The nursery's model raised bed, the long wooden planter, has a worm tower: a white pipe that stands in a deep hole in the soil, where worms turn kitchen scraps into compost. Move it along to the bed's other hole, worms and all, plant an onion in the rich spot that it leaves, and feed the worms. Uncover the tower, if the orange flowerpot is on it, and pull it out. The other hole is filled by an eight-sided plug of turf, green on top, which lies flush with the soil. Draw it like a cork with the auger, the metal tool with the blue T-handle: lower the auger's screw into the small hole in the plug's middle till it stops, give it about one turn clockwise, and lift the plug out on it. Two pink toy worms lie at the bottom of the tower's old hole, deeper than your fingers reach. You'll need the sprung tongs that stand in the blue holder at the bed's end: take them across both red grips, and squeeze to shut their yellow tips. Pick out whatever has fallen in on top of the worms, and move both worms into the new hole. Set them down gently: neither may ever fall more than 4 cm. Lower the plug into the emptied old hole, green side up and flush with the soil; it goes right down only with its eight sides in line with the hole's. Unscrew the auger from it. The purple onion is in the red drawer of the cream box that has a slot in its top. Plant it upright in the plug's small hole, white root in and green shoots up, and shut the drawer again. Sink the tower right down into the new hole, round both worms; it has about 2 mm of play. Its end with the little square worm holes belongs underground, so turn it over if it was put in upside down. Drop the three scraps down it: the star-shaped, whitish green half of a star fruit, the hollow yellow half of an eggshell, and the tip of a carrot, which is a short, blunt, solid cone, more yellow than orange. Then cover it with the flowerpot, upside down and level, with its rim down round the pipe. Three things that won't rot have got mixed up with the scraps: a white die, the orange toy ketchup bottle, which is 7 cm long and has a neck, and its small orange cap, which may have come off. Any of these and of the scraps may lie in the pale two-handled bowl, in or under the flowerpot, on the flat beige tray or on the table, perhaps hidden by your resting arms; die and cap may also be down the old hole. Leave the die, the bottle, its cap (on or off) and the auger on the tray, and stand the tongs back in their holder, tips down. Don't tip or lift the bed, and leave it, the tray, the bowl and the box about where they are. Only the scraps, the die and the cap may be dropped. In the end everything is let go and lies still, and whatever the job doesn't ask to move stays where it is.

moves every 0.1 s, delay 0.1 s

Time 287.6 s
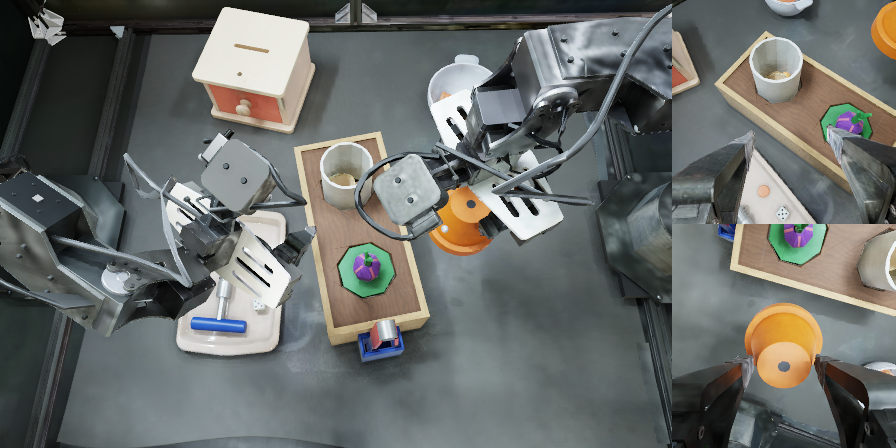C569 R528622304499600500541501409050 L482626303550565557576499435057

R437489543500512501490 L498504501503501500500
R441493541500510502490 L498505501
R450495533500508502490 L498504501
R459497529500506502490 L498504501
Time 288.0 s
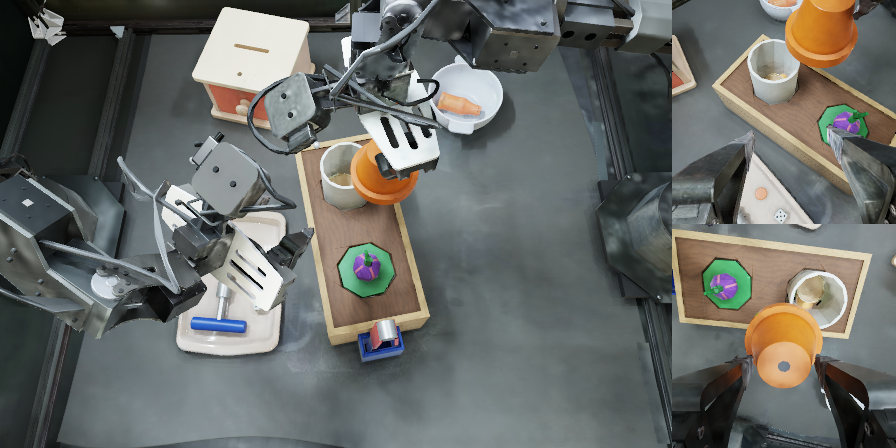C569 R506620319499600501527501404050 L482626303552563557575497434057

R475503517500504502490 L497505501503500501500
R487510510 L498505501503500501500
R495505504 L498504501
R498500502 L497504502
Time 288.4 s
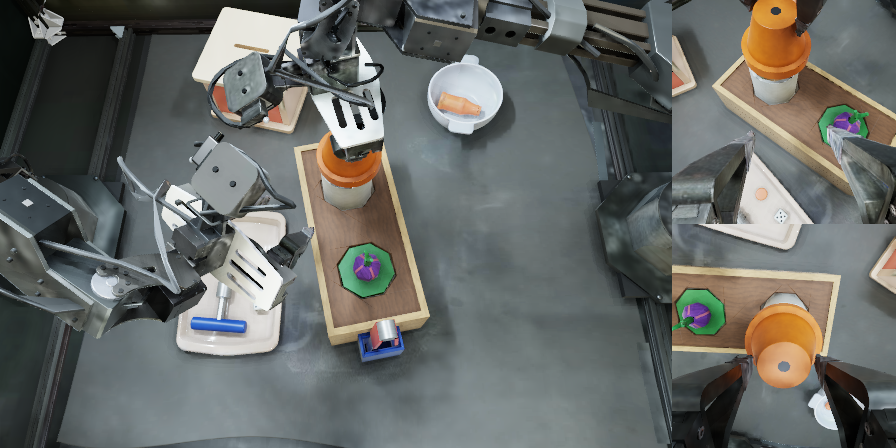C569 R498623325498600501523501403050 L482626303552563557575497434057

R501496501 L497505502
R502496501 L498505501
R502496501 L498504501
R502495501 L498504501
R502495501 L498504502
R501494501 L498504501
R502495501 L498504501
R502495501 L498504500
